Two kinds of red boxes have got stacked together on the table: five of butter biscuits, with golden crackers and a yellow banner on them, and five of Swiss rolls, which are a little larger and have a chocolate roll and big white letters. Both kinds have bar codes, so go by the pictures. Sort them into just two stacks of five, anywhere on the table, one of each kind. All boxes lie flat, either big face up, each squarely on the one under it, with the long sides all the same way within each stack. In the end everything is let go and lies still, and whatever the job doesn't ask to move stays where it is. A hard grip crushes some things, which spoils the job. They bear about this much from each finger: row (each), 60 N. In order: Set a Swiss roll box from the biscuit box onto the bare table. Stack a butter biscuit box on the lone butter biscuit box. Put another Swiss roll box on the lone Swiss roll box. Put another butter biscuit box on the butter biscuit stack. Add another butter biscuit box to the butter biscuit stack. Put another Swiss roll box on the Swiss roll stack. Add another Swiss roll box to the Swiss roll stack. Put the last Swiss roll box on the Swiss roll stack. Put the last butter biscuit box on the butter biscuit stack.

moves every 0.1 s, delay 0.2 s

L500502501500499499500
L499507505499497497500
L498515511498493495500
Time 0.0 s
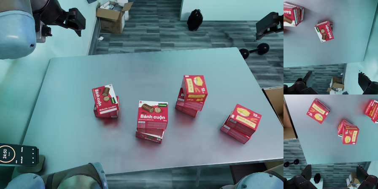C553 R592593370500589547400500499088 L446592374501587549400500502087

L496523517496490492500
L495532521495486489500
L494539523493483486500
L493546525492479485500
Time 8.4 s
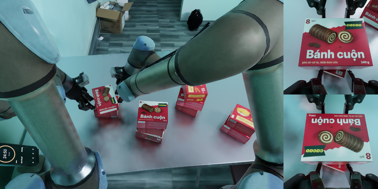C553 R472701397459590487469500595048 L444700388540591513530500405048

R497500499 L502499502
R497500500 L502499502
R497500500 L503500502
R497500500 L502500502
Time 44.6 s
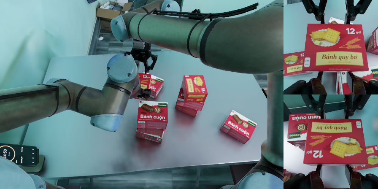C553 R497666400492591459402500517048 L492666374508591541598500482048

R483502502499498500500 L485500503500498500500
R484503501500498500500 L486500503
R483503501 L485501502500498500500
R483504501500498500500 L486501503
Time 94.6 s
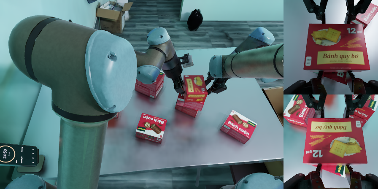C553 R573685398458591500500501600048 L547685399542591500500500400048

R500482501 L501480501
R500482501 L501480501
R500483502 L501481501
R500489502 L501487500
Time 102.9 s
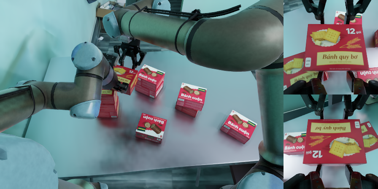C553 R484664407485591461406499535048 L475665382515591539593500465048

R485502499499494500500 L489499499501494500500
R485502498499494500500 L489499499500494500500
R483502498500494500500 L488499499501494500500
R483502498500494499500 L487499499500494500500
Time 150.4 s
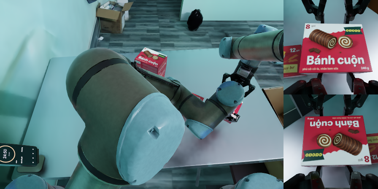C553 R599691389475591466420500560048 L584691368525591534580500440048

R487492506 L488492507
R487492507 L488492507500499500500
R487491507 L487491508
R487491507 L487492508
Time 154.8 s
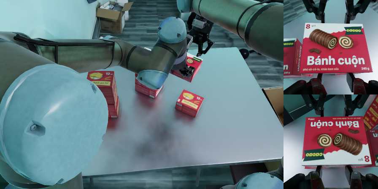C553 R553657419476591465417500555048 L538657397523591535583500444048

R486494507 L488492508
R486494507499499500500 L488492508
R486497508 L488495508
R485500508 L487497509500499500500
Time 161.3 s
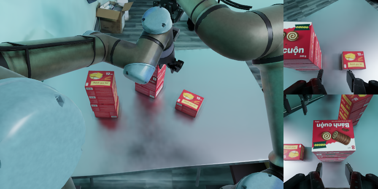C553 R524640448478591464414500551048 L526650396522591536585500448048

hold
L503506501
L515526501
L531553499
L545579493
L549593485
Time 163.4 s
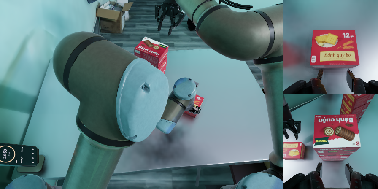C553 R527647448478591464414500551048 L552704384522591536586500448048

R542562480
R546565473
R548566465
R548563458
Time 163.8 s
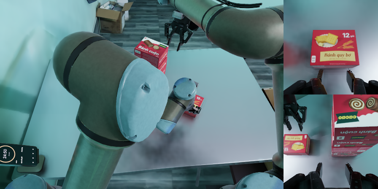C553 R541668443478591464414500551048 L552704384522591536586500448048

R545559453
R542552450
R537545452
R531536456
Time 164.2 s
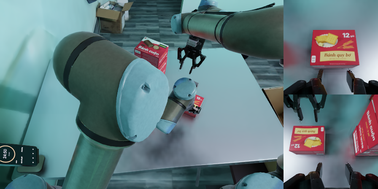C553 R557691428478591464414500551048 L552704384522591536586500448048

R523526465
R514514477
R506505490
R501500498
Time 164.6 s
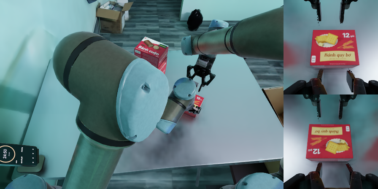C553 R568704413478591464414500552048 L552704384522591536586500448048

hold
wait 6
R500505500 L500506500
R500511500 L501512500
R500517500 L501517501
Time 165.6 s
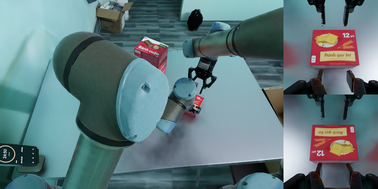C553 R569705412478591464414500551048 L552704384522591536586500448048

R500520500 L501516501500499500500
R500519500499499500500 L502516502
R501519500 L502515502
R501517500 L502515502
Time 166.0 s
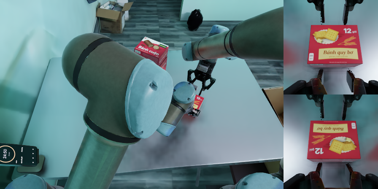C553 R569710412478591464414500551048 L552710384521591536586500449048

R500513501 L501510502
R498507496 L503505505
R496503492 L505500508
R496502492 L504499507
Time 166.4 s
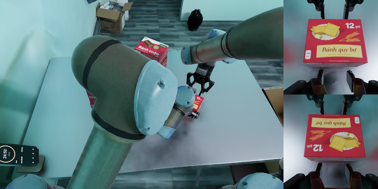C553 R569714412478591464414500551048 L553715385521591536586500449048

R496500496 L502500506
R497500497 L502500505
R498499497 L502498504
R499497499 L501497502
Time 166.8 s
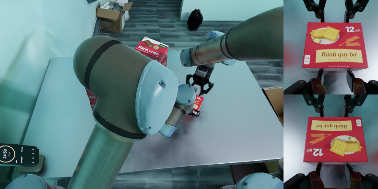C553 R568715410478591463414500551048 L554715387521591536586500449048

R499492499 L501490502
R499487499 L501484502
R499483500 L501479502
R499483500 L501480502
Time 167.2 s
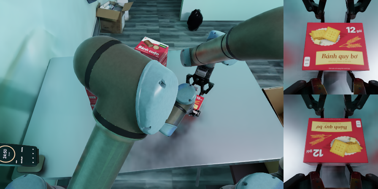C553 R568713410478591464414500551048 L554714387521591535586500449048

R499483500 L501480502
R499489500 L501486502
R499495500 L501492502
L501497502
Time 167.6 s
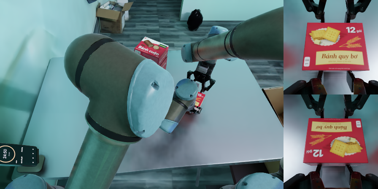C553 R568708410478591464414500551048 L554708387521591536586500449048

L501497502
L501497502
L501497502
L501497502
L501497502
L501497502
L501497502
L501497502
L501497502
L501497502
R497495500 L499491502501499499500
R494489500500499500500 L497486501
R492484500 L495481501
R492483500 L494481502
R493484500 L495481502500499500500
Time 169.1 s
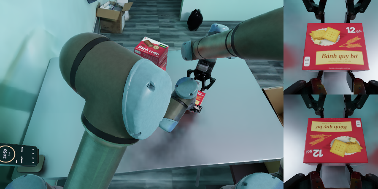C553 R567705410479591464414500550048 L553705387521591536586500450048

R492484500500499500500 L495481501
R492484500 L495481501
R492484500 L495481502501499499500
R493484500499499500500 L495481502
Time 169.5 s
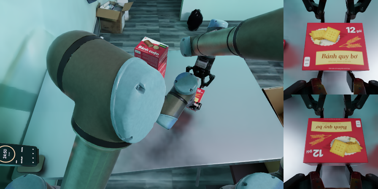C553 R565699410479591464413500550048 L551700386520591536587500450048

R493484500 L494481501
R492484500 L494481501501499500500
R492484500500499500500 L494481501
R492484500 L495482502
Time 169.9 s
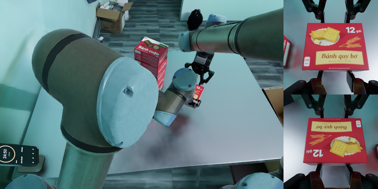C553 R562694410480591463413501549048 L549694386520591536587500451048

R493484500 L495481501500499499500
R493484500500499500500 L495481501
R492484500 L494481501
R492484500 L494482501501499500500
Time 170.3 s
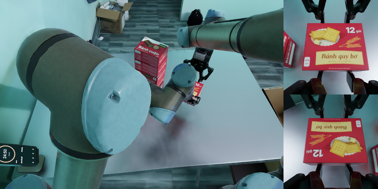C553 R560688410480591463412501548048 L547689386520591537588500452048

R492484500500499501500 L495482501
R492483500 L495481501500498500500
R492483500 L495481501
R492483500500499500500 L494481502
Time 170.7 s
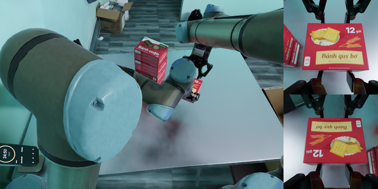C553 R558683410480591463412500547048 L545683386519591537588500453048

R493484500 L495481502
R493484500 L495481501
R493485499500499500500 L495482501501499499500
R492484500 L494482501
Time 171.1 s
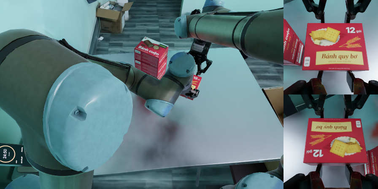C553 R556677410481591463411500546048 L543678386519591537589500454048

R492484499 L494482501
R492484500499499500500 L494481501500499500500
R492484499 L494481501
R492483500500498500500 L495481502501498500500
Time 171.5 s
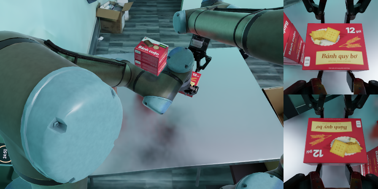C553 R554672409481591462411500545048 L541672386519591537589500455048

R493483500 L495481502
R493483500 L495481502
R493485500 L495480501
R492484500 L494481501
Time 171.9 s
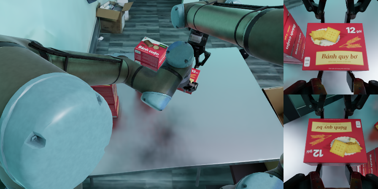C553 R551666409482591462410500544048 L539667386518591538590500456048

R492484500500499500500 L495481502500499499500
R492483500 L495481502
R493484500 L495480502
R493484500499499501500 L495480501501499500500
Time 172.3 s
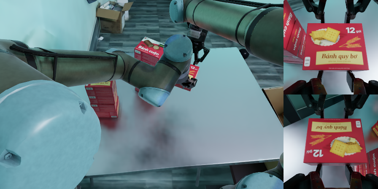C553 R549661409482591462410500543048 L537661385518591538590500457048

R493484500 L495480501
R492483500500498500500 L494481501
R492485499 L495481501501499499500
R492483500 L494481501
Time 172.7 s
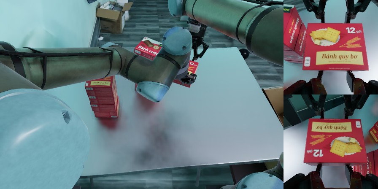C553 R547655409482590461409500542048 L535656385517591538591500458048

R493484500 L495481501500498499500
R492483500 L494481501
R493484500500499501500 L495481501
R492483500 L494481501
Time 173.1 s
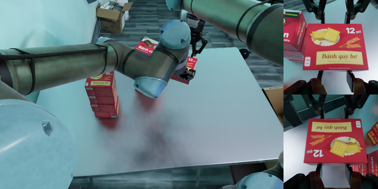C553 R545650409483591462409501541048 L533650385517591538591500459048

R492484500 L495480501501499500500
R492483499500499500500 L494481501
R492484499 L495481501
R491484499 L493482501
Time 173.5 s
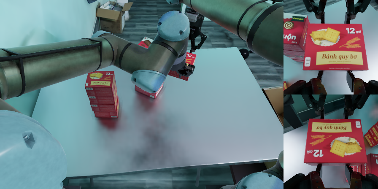C553 R542644409483591461409500540048 L531645385517591538592500460048

R490486500500499500500 L493482501501499499500
R487488500499498500500 L490485501501498499500
R486491499 L489488501
R483496499499497500500 L486492501500497500500
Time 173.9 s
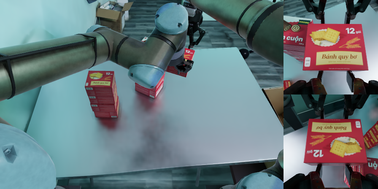C553 R539639409484591461408500539048 L529639385516591539592500461048

R482500499 L485496500
R481501499500497500500 L484497500500497500500
R482501499 L484497500
R482501499500497500500 L485496500501498499500
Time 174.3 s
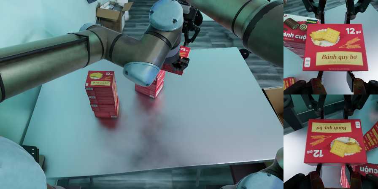C553 R534637409485591461407500537048 L524638385515591539593500463048

R482501499 L485497500501498499500
R482501499499497500500 L485497500501497500500
R483501499 L485497500
R482501499499498500500 L485498500501497500500
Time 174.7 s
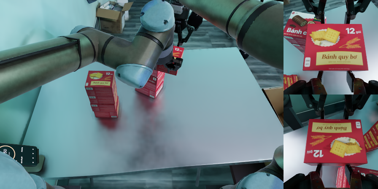C553 R528637409486591461406500534048 L519638384514591539594500465048

R482503498499498500500 L485499499
R482503499 L485499500500497499500
R482504499499498500500 L484499500
R481503499499498500500 L484500500500497500500
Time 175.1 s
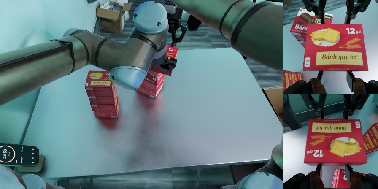C553 R522637409487591460405500532048 L514638384513591540595500468048

R481504499499497500500 L485500500
R482503499 L485499500501497500500
R483503499500498500500 L485499500
R483503499500498500500 L486500500501498499500
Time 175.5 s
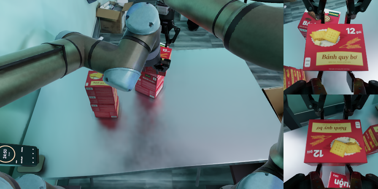C553 R516638409488591460404500529048 L509639383512591540596500471048

R482504499500497500500 L486500500501498500500
R482505499 L485501500501497500500
R482505499499498500500 L485500500
R482505499499498500500 L485501500500498499500
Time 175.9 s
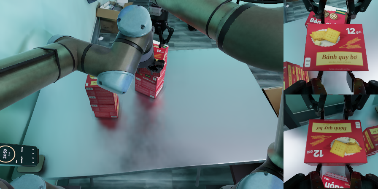C553 R511639408489591460404500526048 L504639383511591540596500473048

R482505499499497500500 L485500500500498499500
R482505498 L485501500
R482504498500497500500 L485500500501497500500
R483504499 L486501500
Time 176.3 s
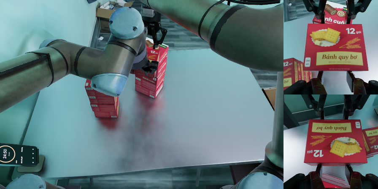C553 R505640408490591459403500524048 L498641382510591540597500476048

R482504499499497500500 L485500500501497500500
R482505499 L485501501
R482505498499498500500 L485501500501498500500
R482505498500498500500 L485501500501498500500
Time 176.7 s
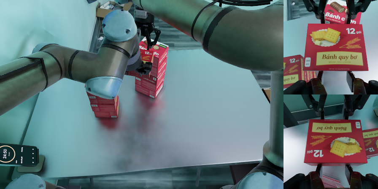C553 R499641408491591459402500521048 L493642382509591541598500479048

R482505499 L485500500501497500500
R482505499500497500500 L485500500
R483505499 L486501500500498499500
R483504498499497500500 L486501500500498499500
